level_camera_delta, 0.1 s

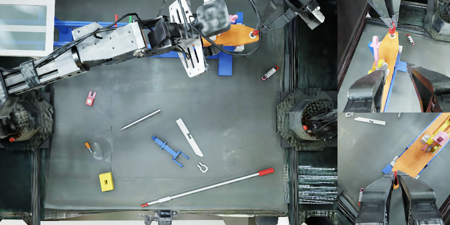R 220 587 210, -53 71 -46, -67 -2 74, 3. L 107 554 176, 76 62 21, 27 0 -96, 30. Camera 839, 0 100 2, 100 0 0

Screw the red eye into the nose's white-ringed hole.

R498506499500500499497 L500500500500500500501
